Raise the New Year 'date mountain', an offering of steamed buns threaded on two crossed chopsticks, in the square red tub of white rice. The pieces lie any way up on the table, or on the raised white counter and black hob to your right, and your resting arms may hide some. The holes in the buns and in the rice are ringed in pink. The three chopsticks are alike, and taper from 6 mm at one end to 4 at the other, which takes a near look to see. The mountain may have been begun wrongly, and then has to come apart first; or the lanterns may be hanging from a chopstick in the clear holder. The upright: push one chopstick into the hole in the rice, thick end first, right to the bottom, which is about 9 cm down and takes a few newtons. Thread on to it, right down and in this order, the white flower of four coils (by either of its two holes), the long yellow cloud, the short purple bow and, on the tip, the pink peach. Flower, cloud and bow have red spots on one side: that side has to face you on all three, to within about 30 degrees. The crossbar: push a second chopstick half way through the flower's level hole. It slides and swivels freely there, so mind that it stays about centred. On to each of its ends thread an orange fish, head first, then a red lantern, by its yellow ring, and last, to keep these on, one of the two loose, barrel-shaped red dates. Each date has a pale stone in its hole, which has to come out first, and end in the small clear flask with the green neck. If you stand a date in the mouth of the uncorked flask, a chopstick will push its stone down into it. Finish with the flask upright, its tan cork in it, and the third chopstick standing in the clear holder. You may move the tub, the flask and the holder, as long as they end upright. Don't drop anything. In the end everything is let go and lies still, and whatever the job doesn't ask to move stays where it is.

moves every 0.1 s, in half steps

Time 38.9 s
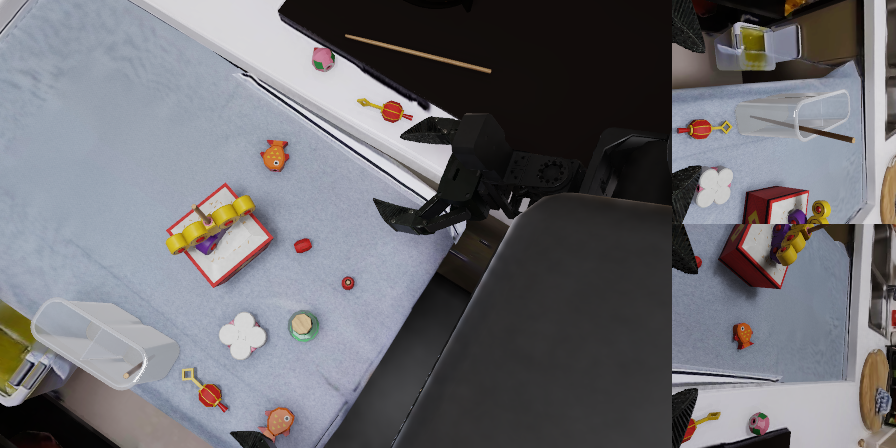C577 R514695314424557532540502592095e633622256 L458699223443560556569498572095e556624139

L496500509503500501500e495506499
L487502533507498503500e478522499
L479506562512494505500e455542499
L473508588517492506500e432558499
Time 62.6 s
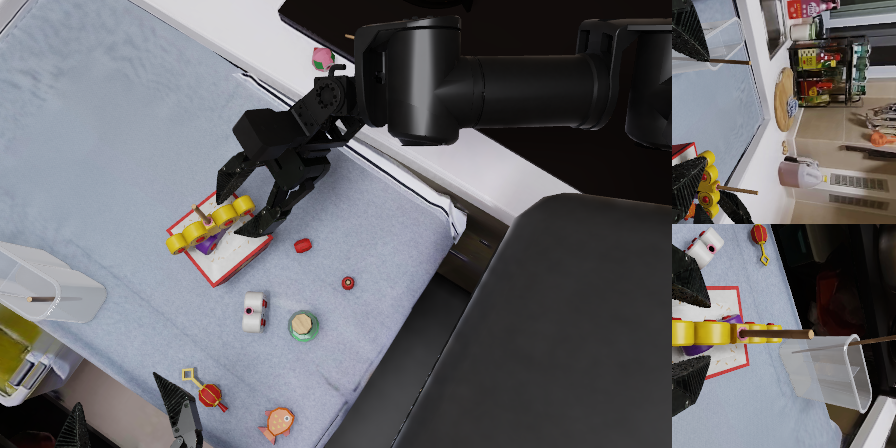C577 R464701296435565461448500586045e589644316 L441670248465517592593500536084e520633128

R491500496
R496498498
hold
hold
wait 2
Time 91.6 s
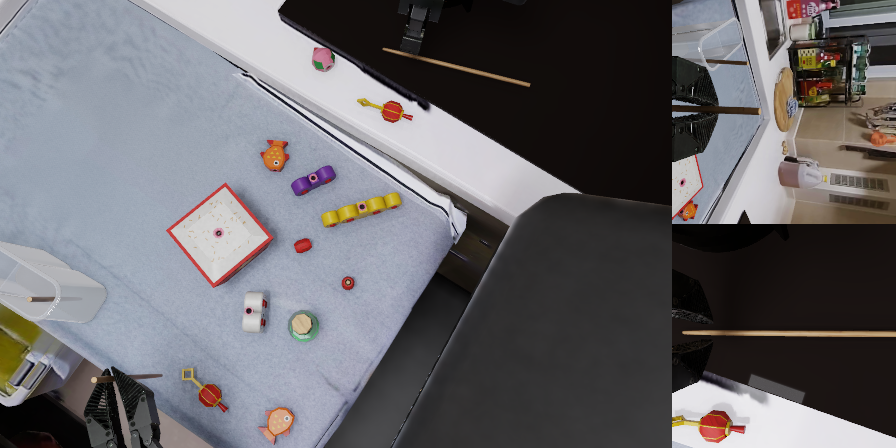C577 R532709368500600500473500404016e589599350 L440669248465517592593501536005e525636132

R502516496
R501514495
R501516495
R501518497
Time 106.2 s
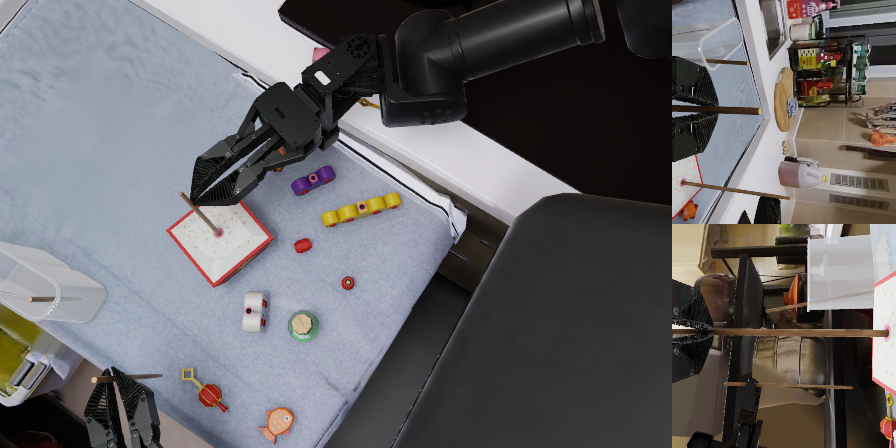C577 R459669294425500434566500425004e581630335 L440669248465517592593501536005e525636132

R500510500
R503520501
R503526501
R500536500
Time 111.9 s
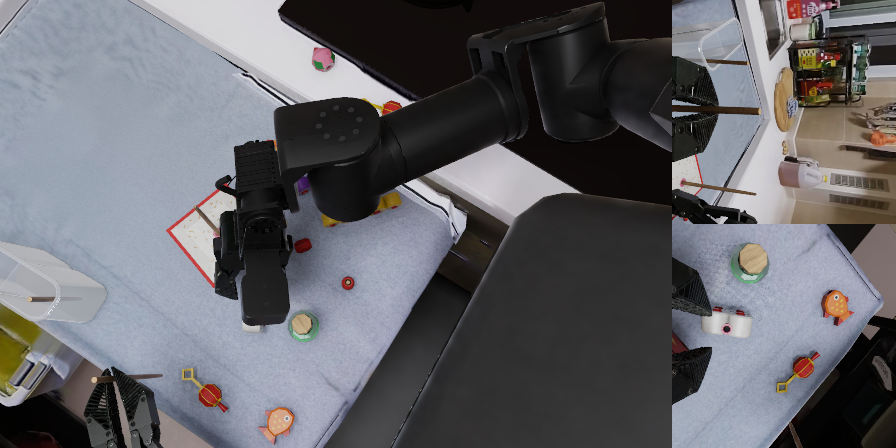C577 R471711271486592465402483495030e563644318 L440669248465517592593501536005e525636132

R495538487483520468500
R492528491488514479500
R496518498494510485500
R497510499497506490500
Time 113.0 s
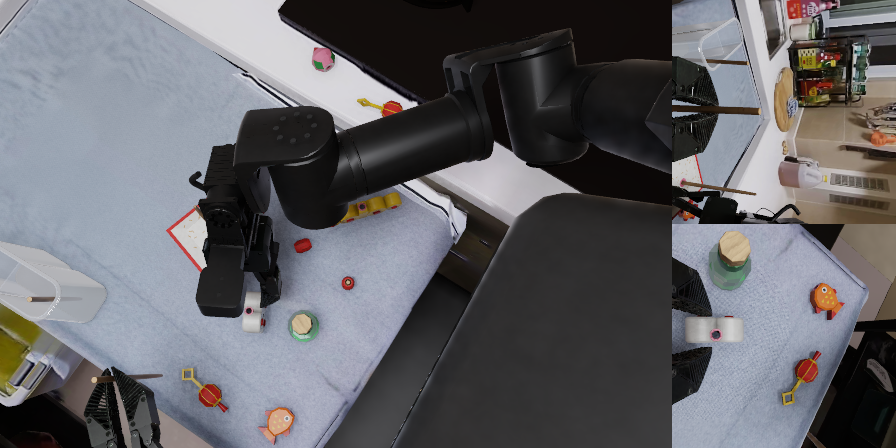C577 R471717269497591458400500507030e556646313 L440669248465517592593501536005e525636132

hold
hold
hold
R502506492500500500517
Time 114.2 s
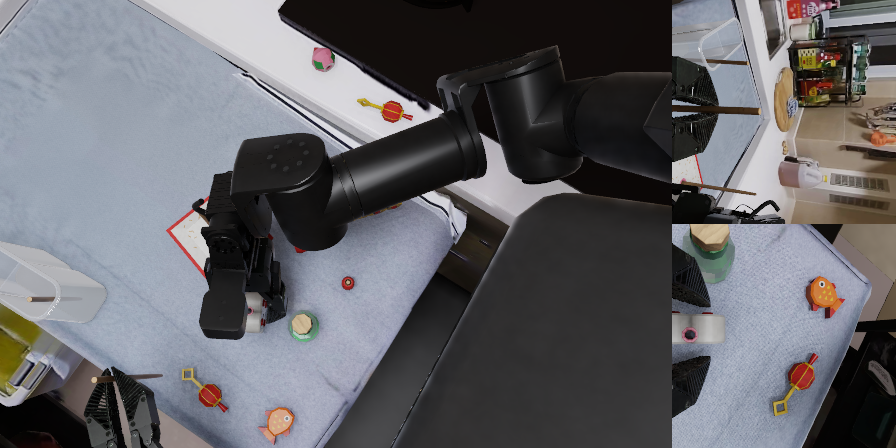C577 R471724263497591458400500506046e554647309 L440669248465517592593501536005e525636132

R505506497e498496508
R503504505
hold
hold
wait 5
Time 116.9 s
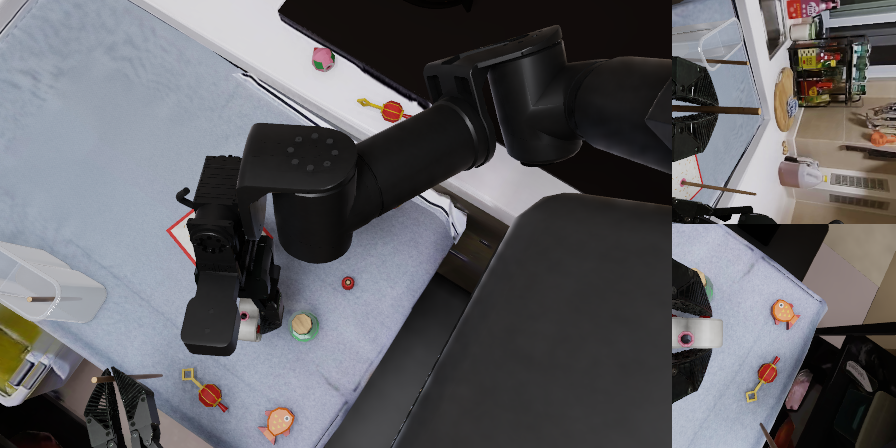C577 R473696259498591458400502509028e553644314 L440669248465517592593501536005e525636132

R483390519499512503490e467458550
R481376535502514503490
R473374544503518505490
R469380553501520506490e458436551
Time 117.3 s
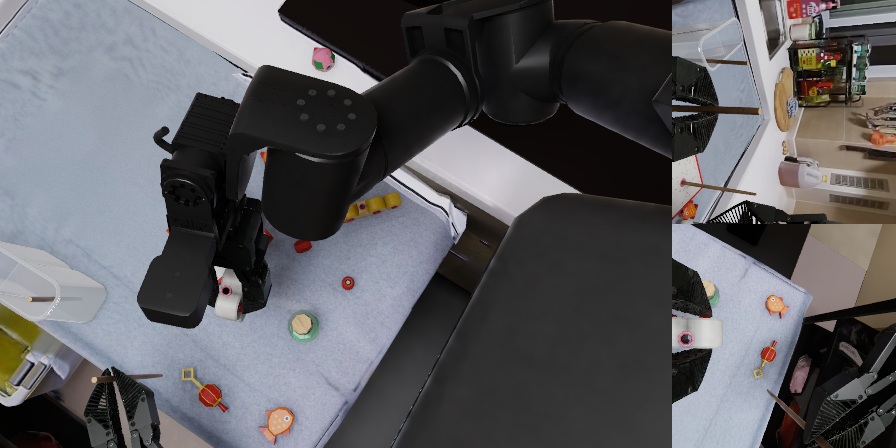C577 R471673266493590458402502522028e546636322 L440669248465517592593501536005e525636132

R462398565500524504490e465430555
R458414578505526504490
R461440579502528503490
R458458581501530502490
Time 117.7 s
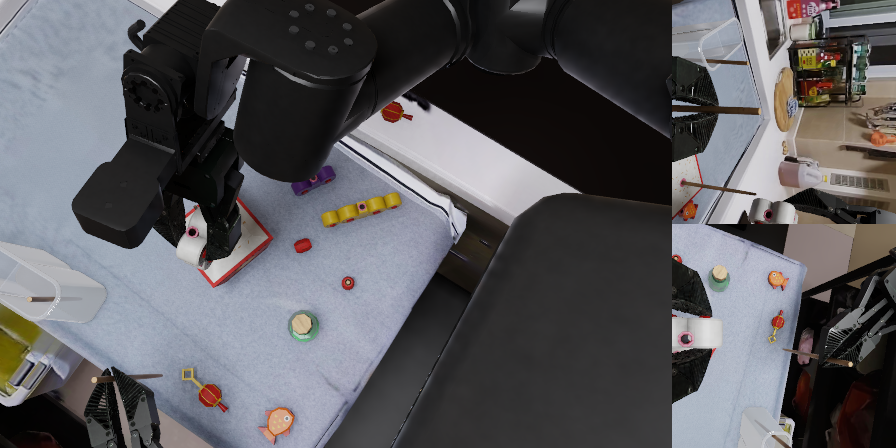C577 R463658280484591461408500540028e542625330 L440669248465517592593501536005e525636132

R466482572500530500490e499462529
R470494560501528502490e502466527
R484510540503518501490
R493524516500510500490
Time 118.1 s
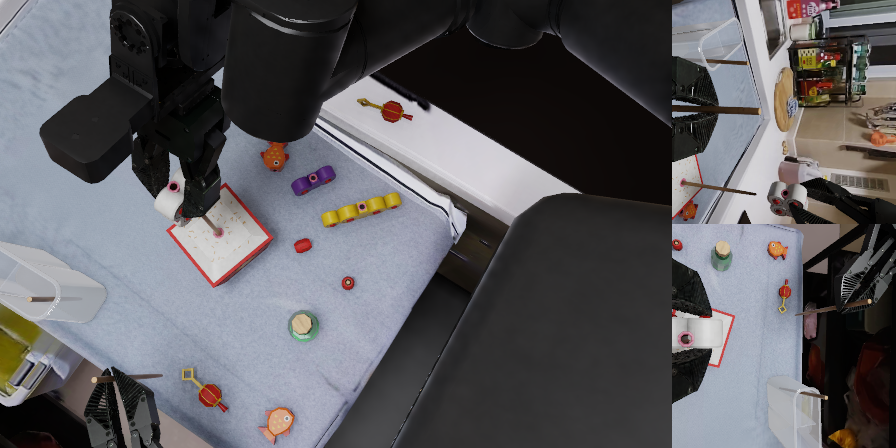C577 R458658290477591465416499554028e542621334 L440669248465517592593501536005e525636132

R501526502
R502522499e508498505
R500510500e502492508
hold
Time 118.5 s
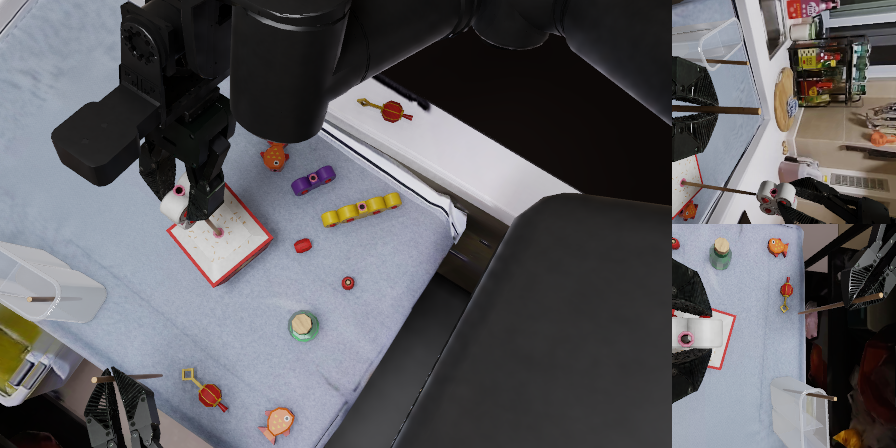C577 R458662291477591465417500556028e544622334 L440669248465517592593501536005e525636132

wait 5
R502502499
R503504498503500501490
R503506498
R505508497
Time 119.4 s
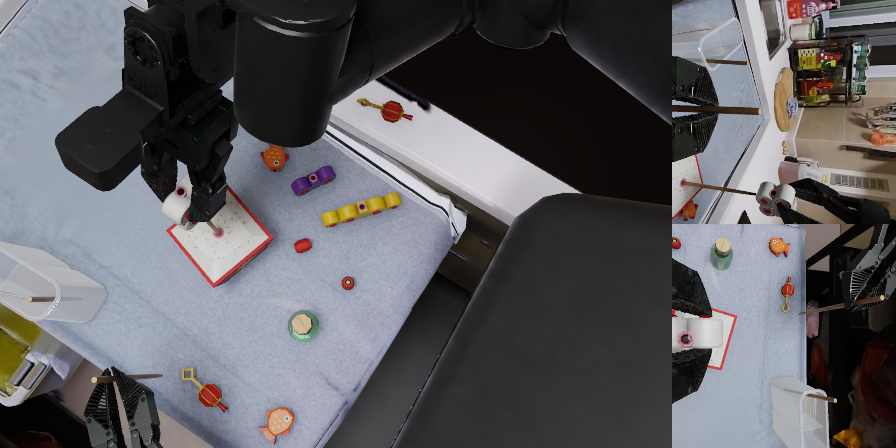C577 R459662290476591466417499555028e544622334 L440669248465517592593501536005e525636132

R503510501
R504512500
R502512499
R500510500
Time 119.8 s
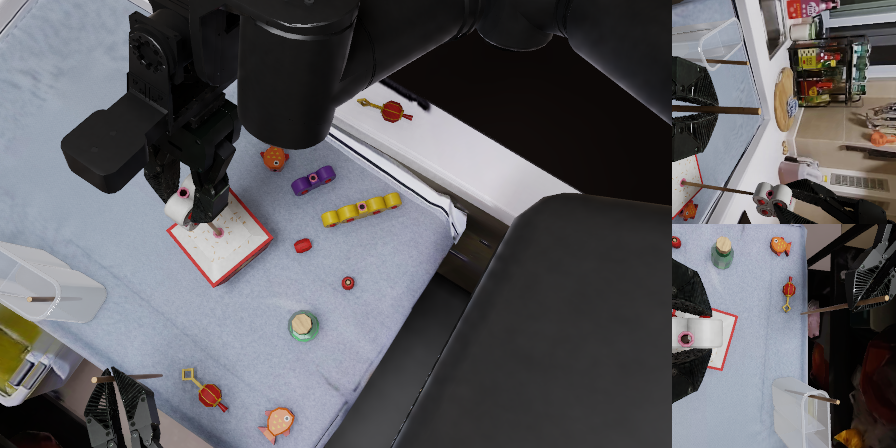C577 R459664290476591466417499555028e545622334 L440669248465517592593501536005e525636132

R500508500
R500510500
R500512500
R500516500e505502501
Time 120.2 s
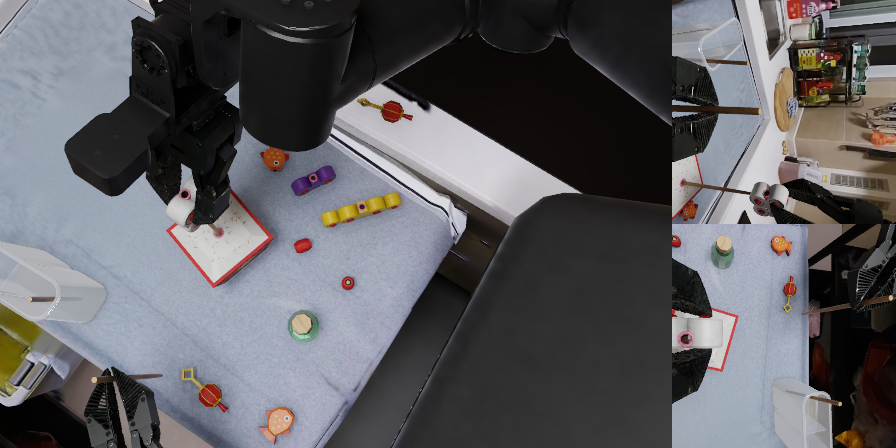C577 R459665290476591466417499555028e545623334 L440669248465517592593501536005e525636132

R498518501
R501518502
R501514502
R503508501
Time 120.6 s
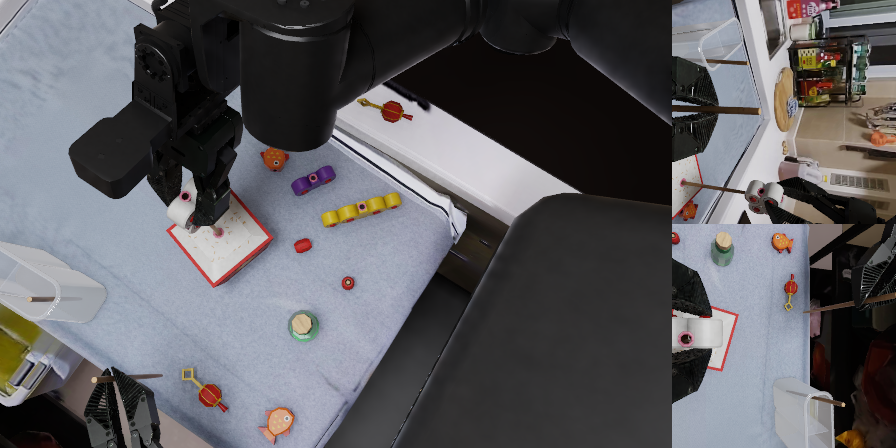C577 R459667290476591466417499555028e546624334 L440669248465517592593501536005e525636132

R502504499
R502504499
R502504499
R502504499
R502504499
R502504499
hold
R500508500
R500516500
R500532500
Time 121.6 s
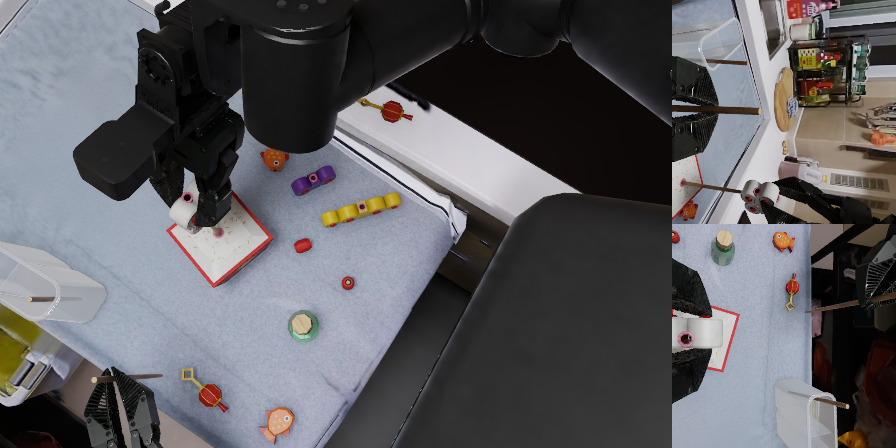C577 R459670290476591466417499555028e547625333 L440669248465517592593501536005e525636132

R500546500
R502558499
R501564497
R502566499
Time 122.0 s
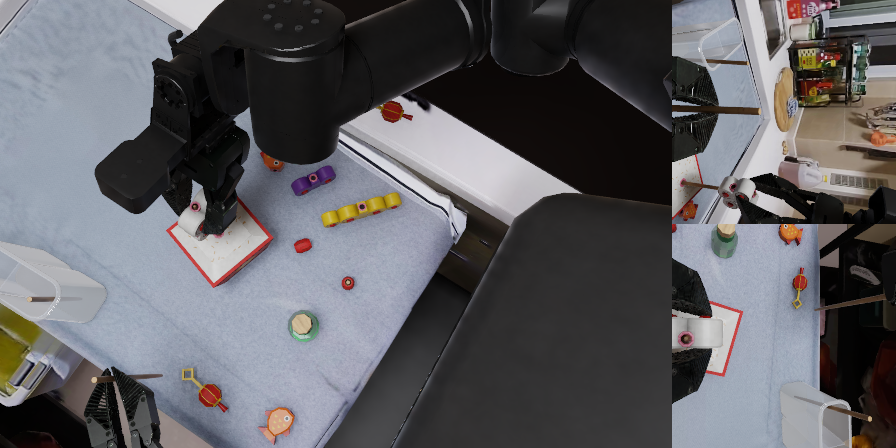C577 R459681290476591466417499555028e550630331 L440669248465517592593501536005e525636132

R502566499
R502566499
R502566499
R502558499
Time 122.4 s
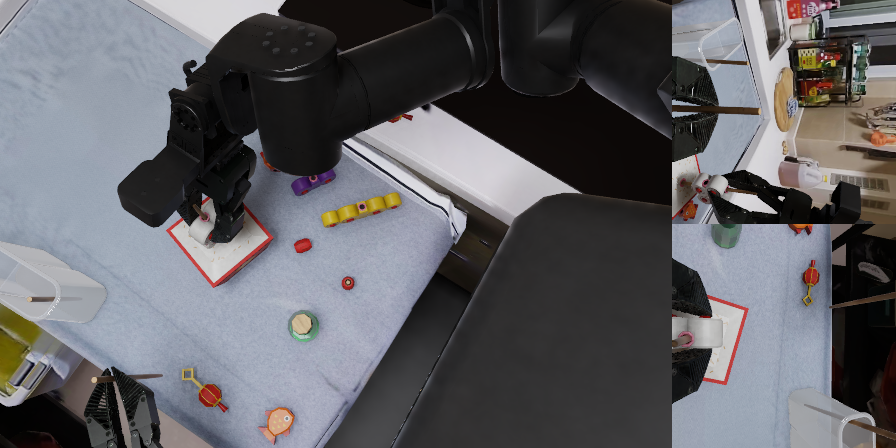C577 R459694290476591466417499555028e553634327 L440669248465517592593501536005e525636132

R502550499
R500536500
R500526500
R500516500
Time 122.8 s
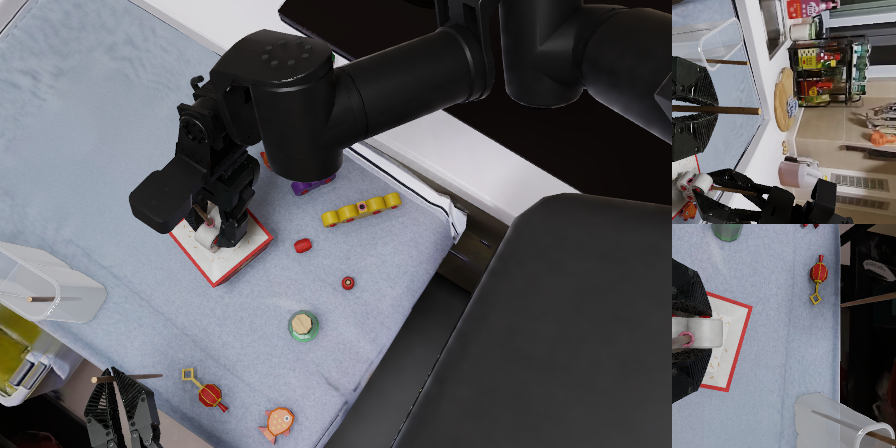C577 R459701290476591466417499555028e554636325 L440669248465517592593501536005e525636132

R500512500
R500506500
hold
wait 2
R498500501501500502517
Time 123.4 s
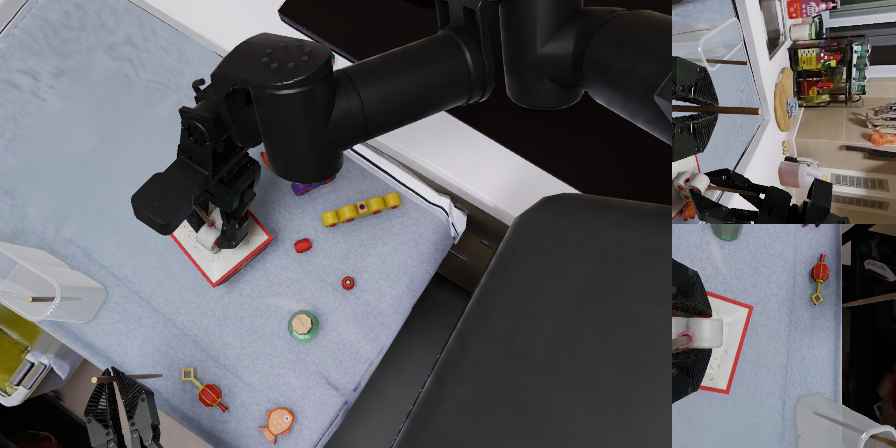C577 R459702290476591466417499555028e554637325 L440669248465517592593501536005e525636132

R498500501501500502517
R500498500500500500515
R500498500500500500507
hold
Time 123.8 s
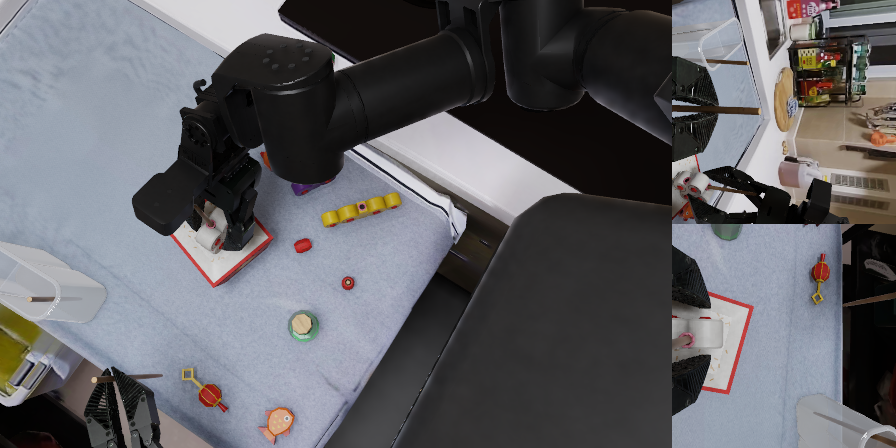C577 R459702290476591466417499556044e554637325 L440669248465517592593501536005e525636132

hold
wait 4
R503486505
R506474510
R512444523
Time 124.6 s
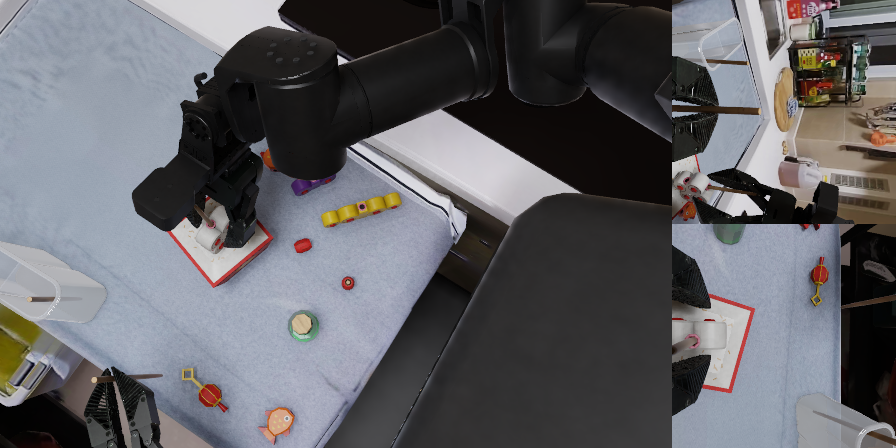C577 R460698291477591466417499556044e555635327 L440669248465517592593501536005e525636132

R517420532
R514414536
R512422535
R503446533501504502500
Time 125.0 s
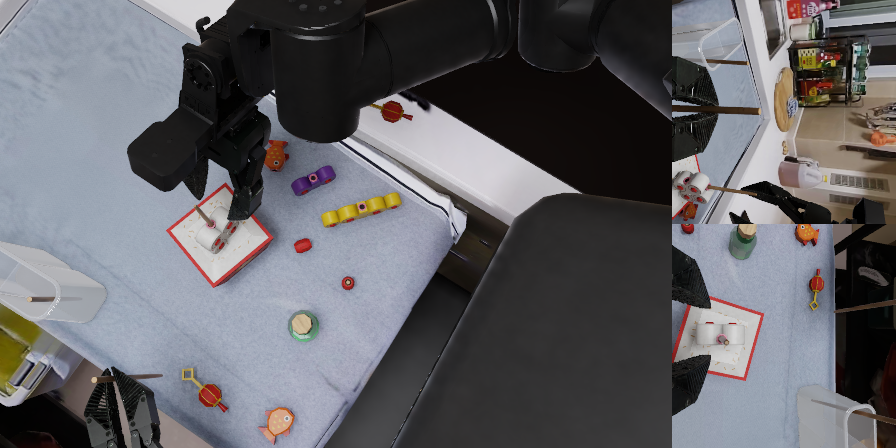C577 R463683298476591466417499556044e557630333 L440669248465517592593501536005e525636132

R492462533499510503500
R494472536499516503500
R495472547499520503500
R514480547498524504500
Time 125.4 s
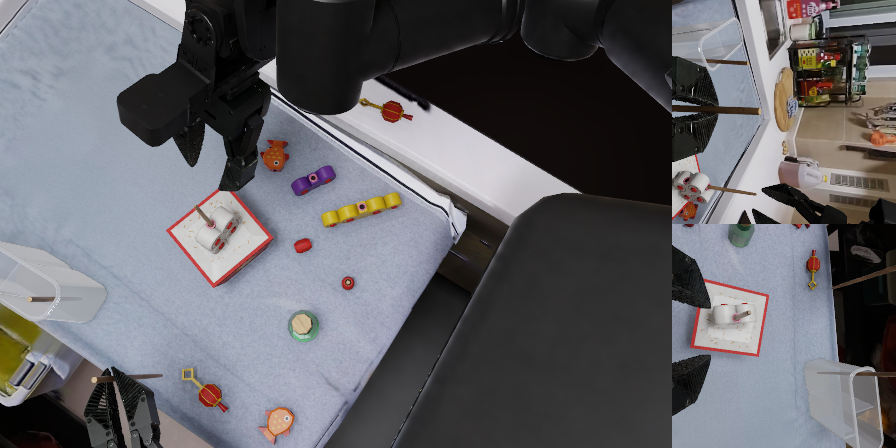C577 R462677306470590469425497566044e559629335 L440669248465517592593501536005e525636132

R533490543497524502500
R561506536496524500500
R578516533497526502500
R599538522497528502500
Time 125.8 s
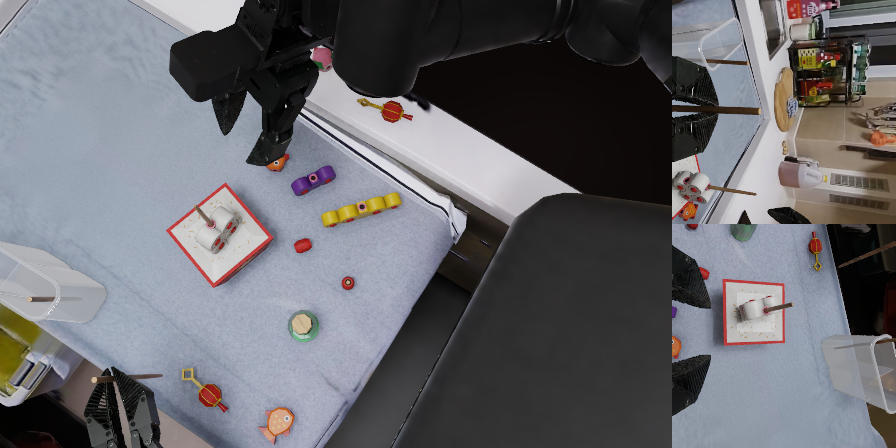C577 R474677314461589474439496579044e574631333 L440669248465517592593501536005e525636132

R613554514496526500500
R622572502495524499500
R619582497495524499500
R616592484493522497500
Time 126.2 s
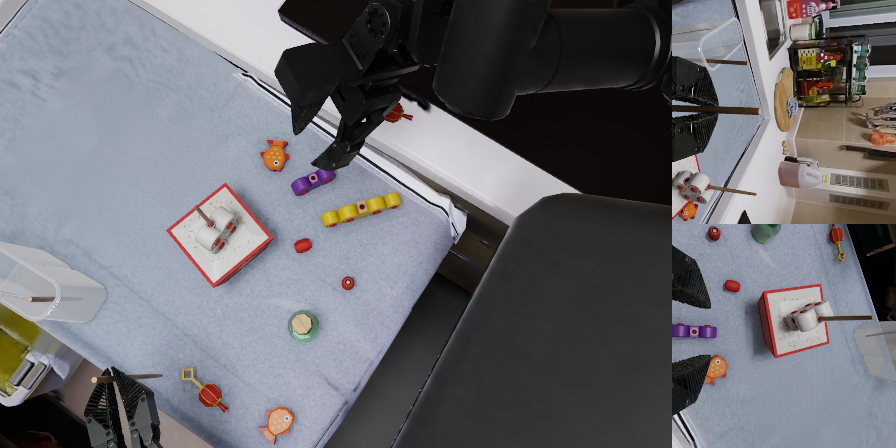C577 R494689317455587481454496589044e599637321 L440669248465517592593501536005e525636132

R612596480493520497500
R605602473493518497500
R600606473493518497500
R589600473492516495500
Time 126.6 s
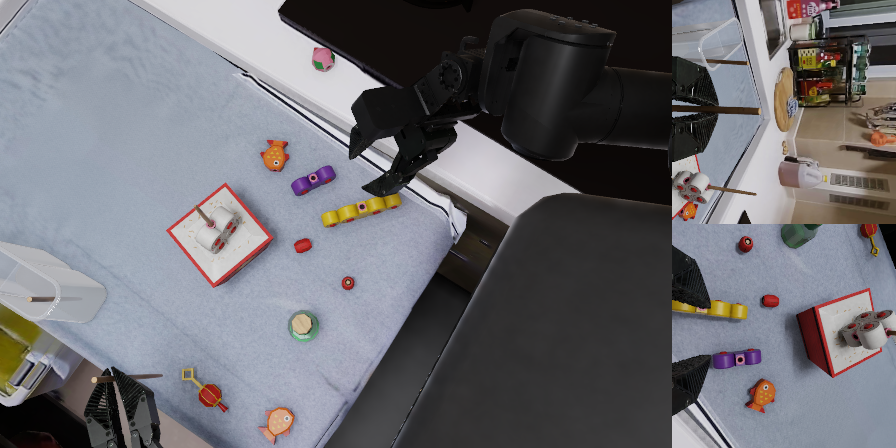C577 R512707314452586485465497593044e619636302 L440669248465517592593501536005e525636132

R576590476495514496500
R552568478496510498500
R543554482496508498500
R523532491
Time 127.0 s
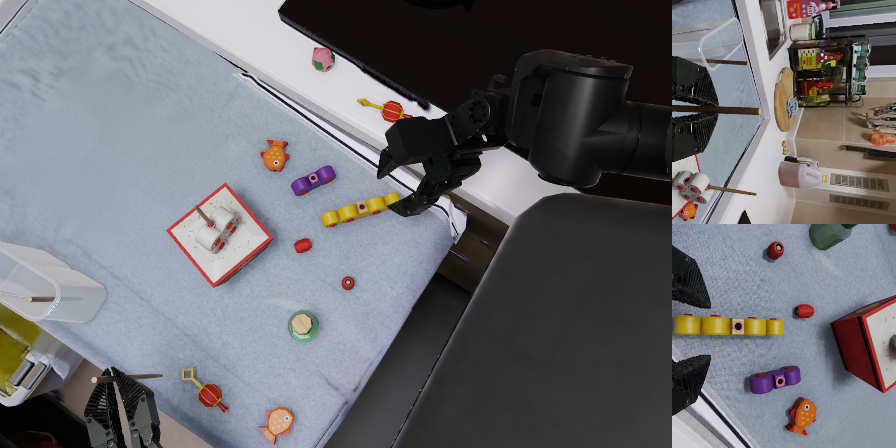C577 R521719311451586486470498596044e625634292 L440669248465517592593501536005e525636132

R518522491
R507510496
R505506497
R501502497
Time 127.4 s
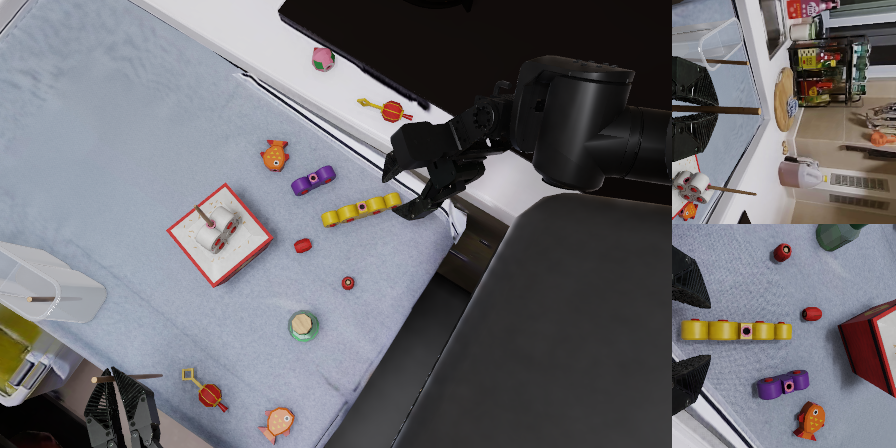C577 R522721310452586486471499596044e626634291 L440669248465517592593501536005e525636132

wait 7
R498510497
R493518497
R484528496
R476536495500502500500
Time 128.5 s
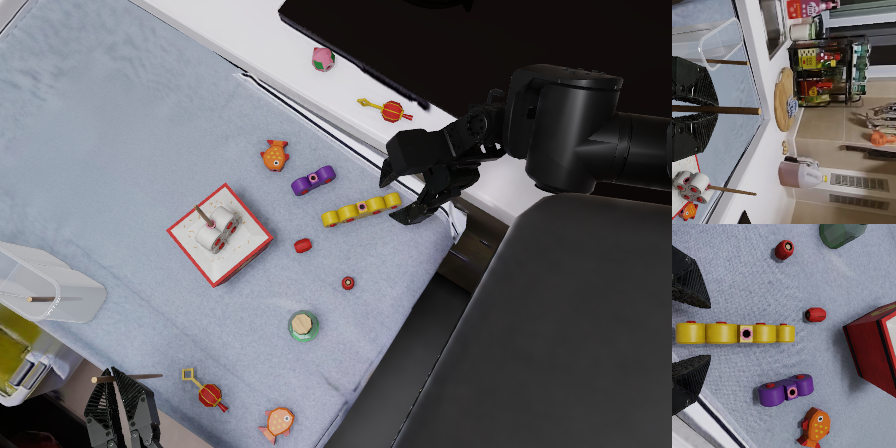C577 R521726309452587486472500596044e624636291 L440669248465517592593501536005e525636132

R478534494
R479526496
R484516500
R487510501
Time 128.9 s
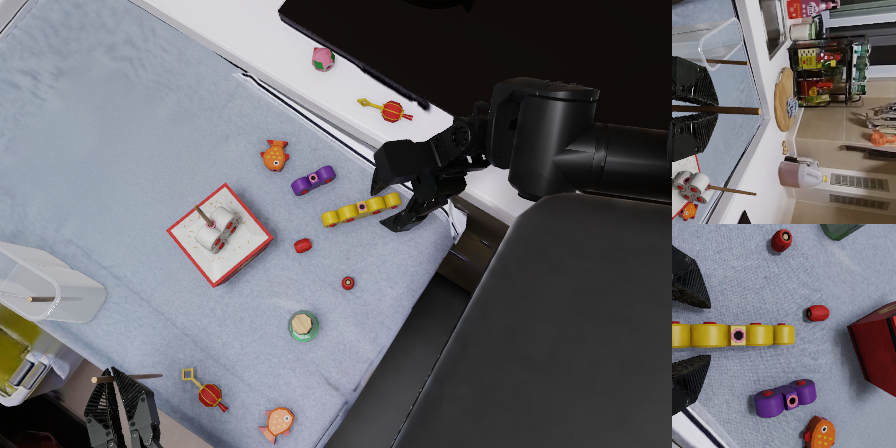C577 R518731308452587486472500596044e620639290 L440669248465517592593501536005e525636132

R492504502
R497500502
R497498502
R498498504
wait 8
